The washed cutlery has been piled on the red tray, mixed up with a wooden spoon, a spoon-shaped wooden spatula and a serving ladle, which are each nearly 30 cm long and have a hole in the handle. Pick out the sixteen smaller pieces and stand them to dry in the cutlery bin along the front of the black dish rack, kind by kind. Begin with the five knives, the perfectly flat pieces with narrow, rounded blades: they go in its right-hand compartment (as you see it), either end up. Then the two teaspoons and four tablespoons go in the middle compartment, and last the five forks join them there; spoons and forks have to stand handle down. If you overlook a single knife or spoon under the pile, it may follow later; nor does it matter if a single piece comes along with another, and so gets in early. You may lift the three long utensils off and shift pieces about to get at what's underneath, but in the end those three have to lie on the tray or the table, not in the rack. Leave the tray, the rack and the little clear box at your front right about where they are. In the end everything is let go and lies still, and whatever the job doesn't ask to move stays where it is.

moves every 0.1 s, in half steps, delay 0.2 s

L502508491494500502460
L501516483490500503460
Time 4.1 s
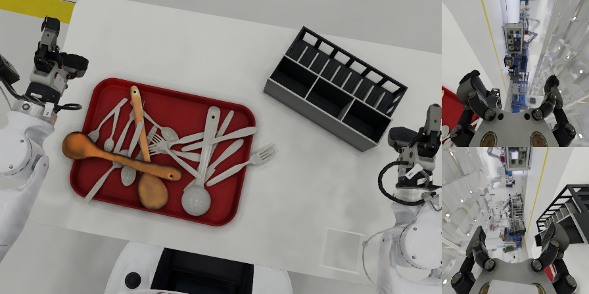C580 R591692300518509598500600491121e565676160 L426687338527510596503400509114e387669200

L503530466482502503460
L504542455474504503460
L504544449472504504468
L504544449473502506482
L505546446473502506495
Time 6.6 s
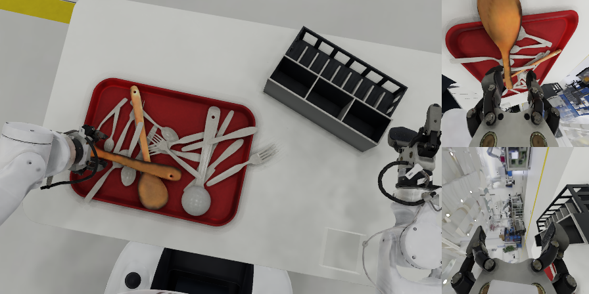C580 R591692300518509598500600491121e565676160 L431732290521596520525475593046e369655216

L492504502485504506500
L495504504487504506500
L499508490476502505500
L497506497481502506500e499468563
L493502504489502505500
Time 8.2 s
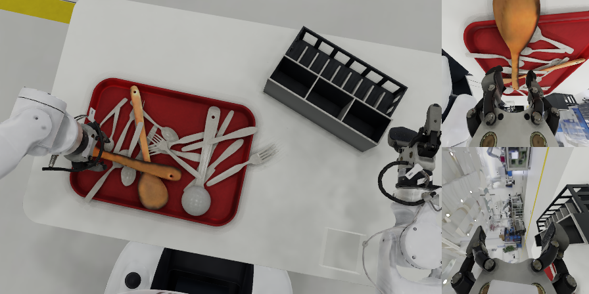C580 R591692300518509598500600491121e565676160 L431735286516599495528500596046e368646236

L514536490e507490525
L499528498
L497522503
L502520499
L504516501e504488520
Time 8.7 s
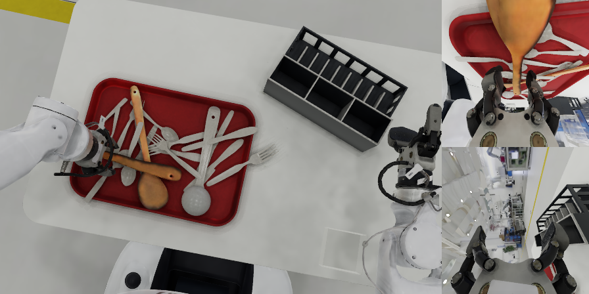C580 R591692300518509598500600491121e565676160 L434743284517598495529500596046e370646239

L502512499e500482523
L497502503501502502460
L497500503501502502460
L499500502500500500468
L501500502500500500481
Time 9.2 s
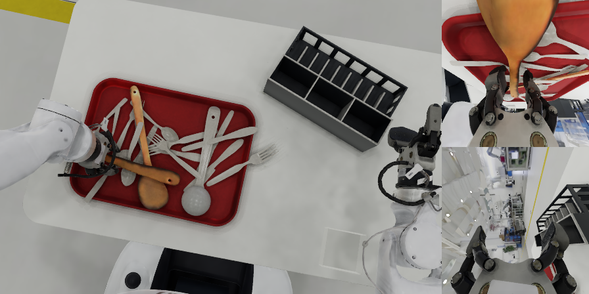C580 R591692300518509598500600491121e565676160 L434745284517598494529500596020e371645241

L501500502500500500481
L500500500500500500481
L502492499
L502482499
L501458502
L499438504e478458510
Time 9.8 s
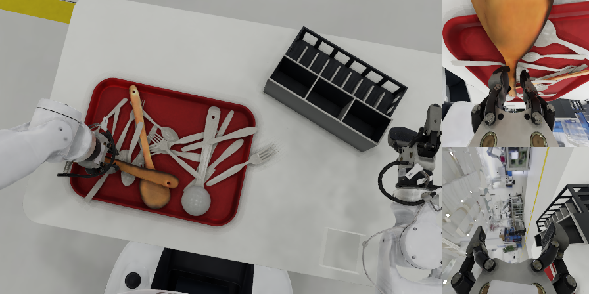C580 R591692300518509598500600491121e565676160 L434744284517598494529501596020e370644242

L502440506e481456512
L499452504
L501474502
L501490502
hold
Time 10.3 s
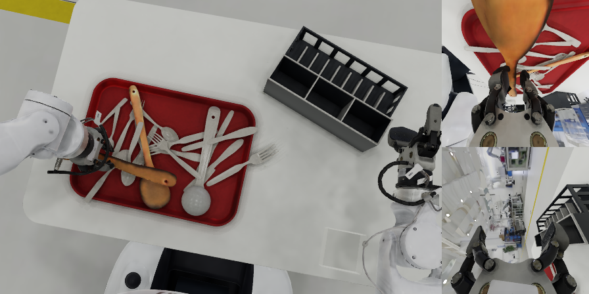C580 R591692300518509598500600491121e565676160 L434733284517598494529501596020e367638243

hold
R490506501496498501460 L495500504502508499490
R479512500492498500460 L489502505502514499490
R456520500486496502460 L478506510500526500490
R442528500480494502460 L468510513501534502490
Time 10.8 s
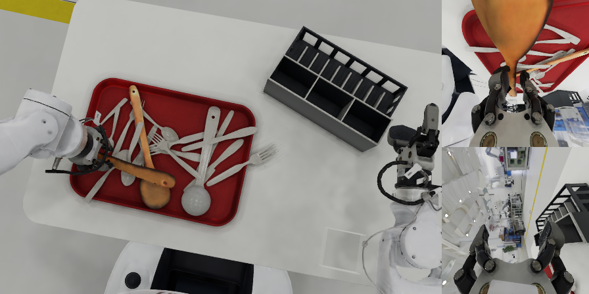C580 R590693300517512598499599488090e565676160 L433733284517598494534500594020e367636244

R434530500478492502466 L465512516501536502490e504462534
R434528500480494504480 L465510514500538500490e506452544
R434528502480494504494 L458508520501540504490
R432526503478492502500 L462510519501538504490
R434524502478492502500 L467510516501538502490
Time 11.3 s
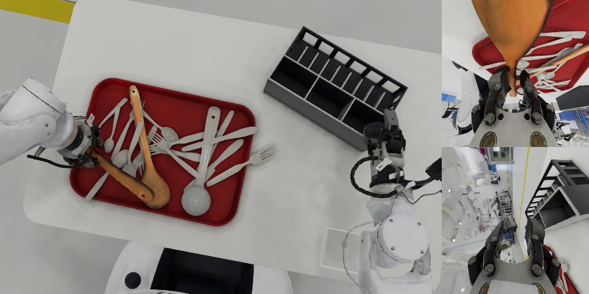C580 R573703299511534593498594466046e563677161 L424736288513598488567500574020e368630250

R433524505480494504500 L467510516500538500490
R433526505480494504500 L467510516500538500490e515474529
R432526503480494504500 L467510516500540500490e517474530
R435526504480494502500 L463510517501540502490
R435526504480492502500 L464510519501538502490
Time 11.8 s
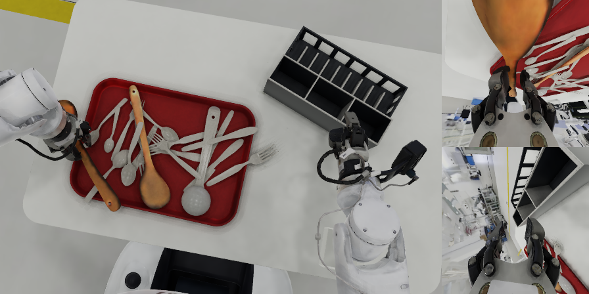C580 R559710299506551586498586449046e560679166 L417738291510598485587499549020e370626255

R435526504478492504500 L465512516501540502490
R436530502478494504500 L467512516501540502490
R433528505480494504500 L467512514501538502490
R432530503478494502500 L467512516501538502490
R435530504478494502500e480506545 L472522512501532502490
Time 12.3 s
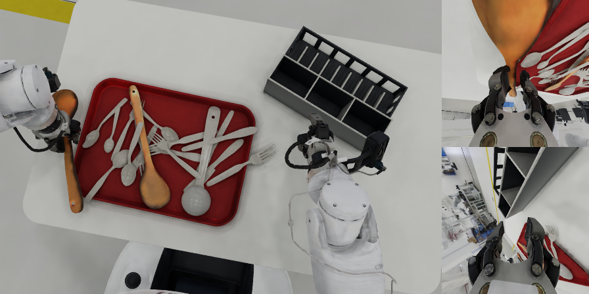C580 R541719299499569573500573431046e555681176 L408741295502599483599499511020e375624260

R435528504478494504500e495502549 L478530510500524500490
R437530504478492502500 L486536502498514501490
R437528504480492502500 L491538498
R443530504479492498500 L497530497
R438530503477492500500e521484573 L499518496
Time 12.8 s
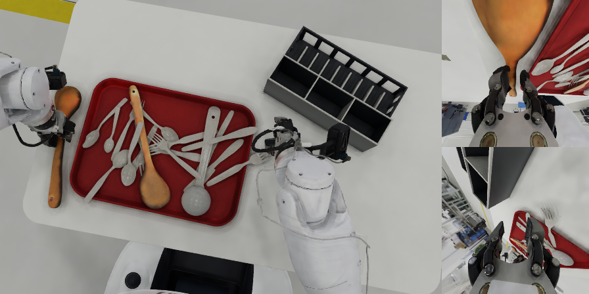C580 R524727298493582557501557418046e554681189 L404748297500599483600500497019e378626262

R447526505479492500500 L499508498500500500514
R458520506479492500500 L502504499500500500512
R466516504477492500500e519474572 L502502499500500500510
R474510505479492500500
R483510507479494500500 L501492498
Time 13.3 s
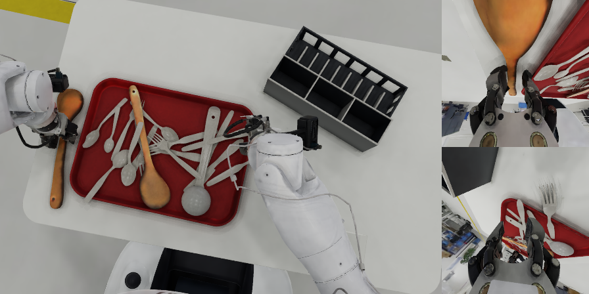C580 R512734298488591539505540408046e558677204 L404750297500599483600500497030e379627262

R480510504479494500500 L501480498
R485506506481494499500 L500460500500500500515
R491504505485494500500e511464553 L499452502500500500515
R497504505489496499500 L499454502500500500509
R501504504491498498500 L499470502
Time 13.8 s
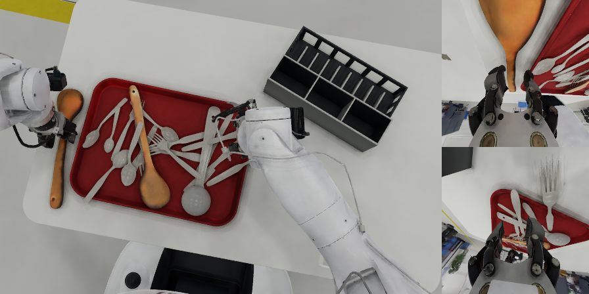C580 R507736298485596522510523403046e560670218 L404743296500598483600500497043e377624261

R496502501490498501500e503476530 L500476500
R494502502490496501500e506470536 L498478499
R499502504491496498500 L498478501
R501502504493498498500 L498482501
R496502501494498500500 L498486501e489500491
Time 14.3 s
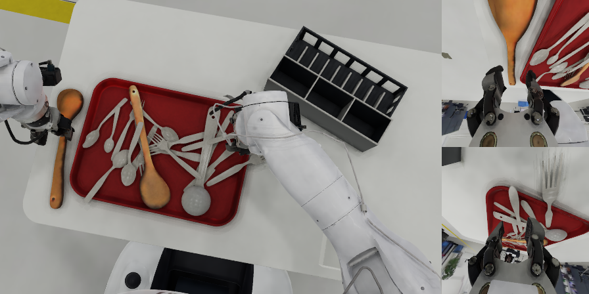C580 R506737298484598512512514402046e561663226 L404737297500598483600500497044e374620260

R494504500487496499500e500460542 L498492499e491502492
R490504501482494501500e492438560
R498502509485496498500
R505500511491498496500
hold
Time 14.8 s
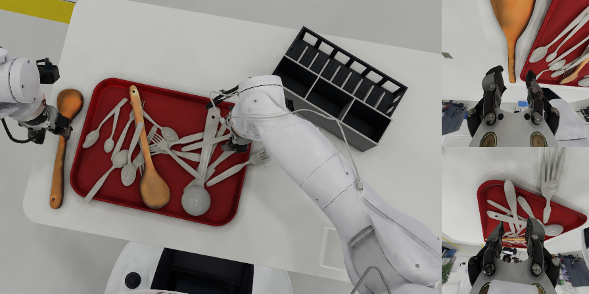C580 R504738297483598500515503401046e559656234 L404735297500599483600500497044e372619259

hold
hold
hold
hold
R502506501501498496488
R507510502502496491488
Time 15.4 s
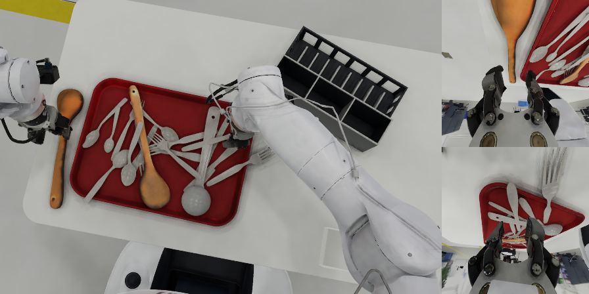C580 R504738298484599498516501401044e557652238 L404735297500598483600500497044e372619259

R512520505503494482492
R519526507504492476500e471476523
R514532504503494480500e471476523
R517532508504494484500
R512528505502498491500
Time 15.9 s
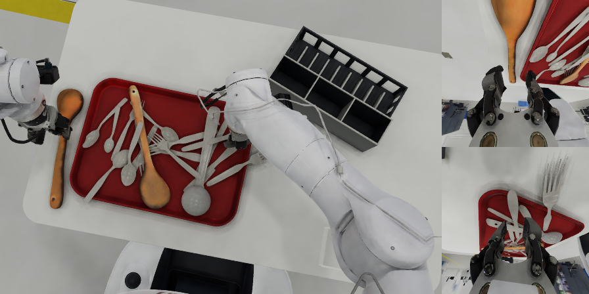C580 R506743299496600499520500402034e553651240 L404735297500598483600500497044e372619259

R502522501
R502518499e490488509
R501516498e493486510
R507508504
R503506503
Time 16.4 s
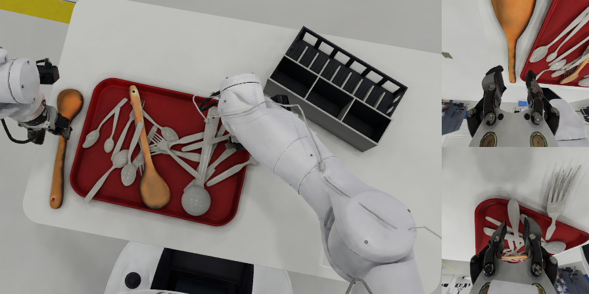C580 R507749299500600500521500402034e548649242 L404735297500598483600500497044e372619259

R501502502502500499466
R502502501500500500466
R502502499500500500478
R502502499500500500482
R502502499500500500482
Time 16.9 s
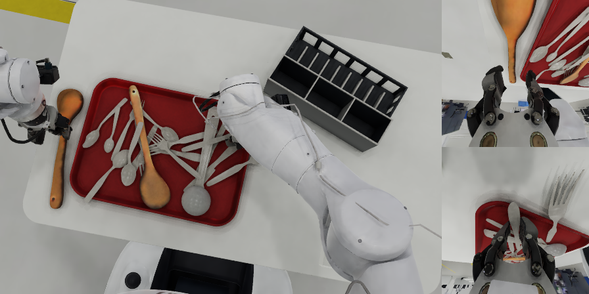C580 R507749299500600500521500402019e547648242 L404735297500598483600500497044e372619259

R504502499500500500482
R508496500501500496490
R513490502502500491490
R526480509504500486490e512474513
R535472513506500484490e517466516
R556472519506498484490
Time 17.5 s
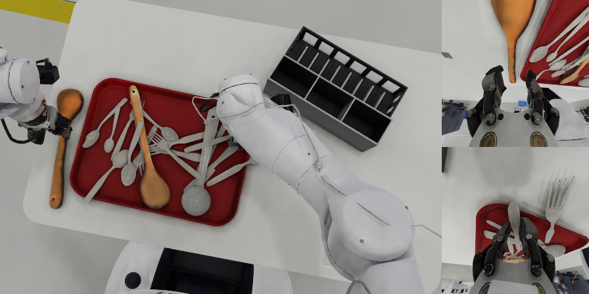C580 R509748299504600501520500402019e549647243 L404735297500598483600500497044e372619259

R560478522505498488490
R564484521504500491490
R564486521504500491490
R564482521504500491490
R560476520503500489490e520468511
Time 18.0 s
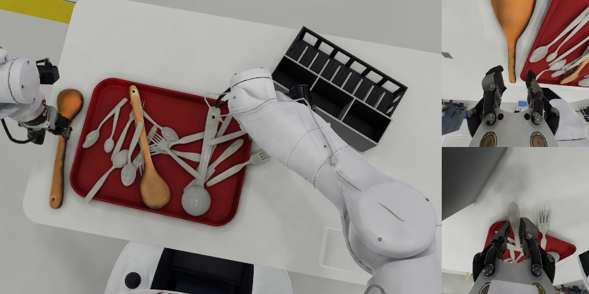C580 R524744303516599504521501402019e554642245 L404735297500598483600500497044e372619259

R535482515504500493490e508468512
R529460515504498493490
R530440510502498491490
R525436514503500495490
R509446510
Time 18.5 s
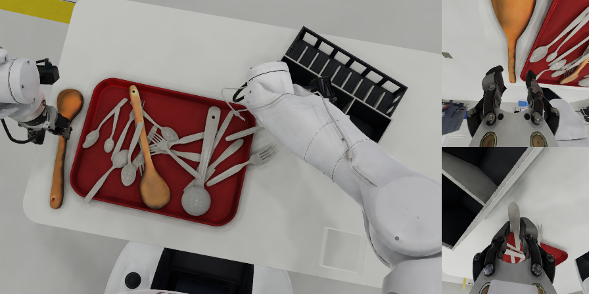C580 R535736306524597506522501402019e559635246 L404735297500598483600500497044e372619259

R499468504
R497486505e500482506
R497496503e495488506
R499496504
R499496504
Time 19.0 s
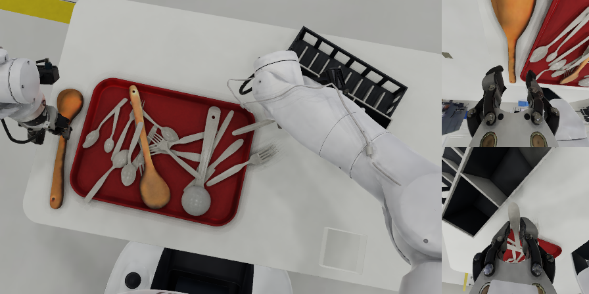C580 R537730307524597506522501402019e563630247 L404735296500598483600500497044e372619259

R499498502
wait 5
R511488503502496493490
R524476504505494488490
R550456507511488480490
R569442509513484473490
R576434510514482469490e530436497
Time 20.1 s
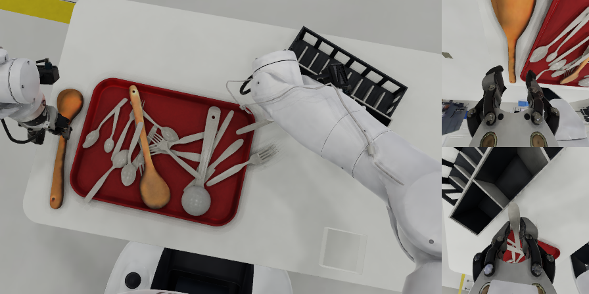C580 R541725308531594512526504404019e565625247 L404735296500598483600500497044e372619259

R574432510514482469490e524434497
R578430511513482467490
R579430513516482468490
R576432510514482469490
R577434507514482469490
